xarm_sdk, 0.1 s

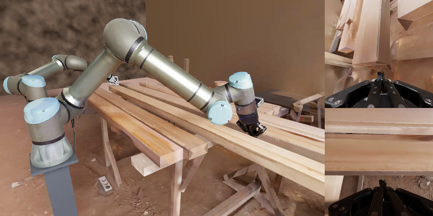R 748 -705 42, 48 -4 -88, 2 -100 5, 1. L 757 850 -30, 63 -39 -67, -75 -10 -65, 1. Camera -16 -1124 463, 52 78 -34, 83 -56 0
right.set_servo_cartesian([748.4, -705.3, 42.2, 176.7, -28.4, 2.4])
right.set_gripper_position(7)
left.set_servo_cartesian([757.3, 849.7, -29.7, -135.6, -20.8, -101.6])
left.set_gripper_position(5)

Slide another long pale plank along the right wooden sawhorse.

right.set_servo_cartesian([755.5, -704.9, 27.9, 176.8, -28.3, 2.4])
right.set_gripper_position(0)
left.set_servo_cartesian([768.1, 843.3, -40.3, -135.5, -20.8, -101.7])
left.set_gripper_position(0)
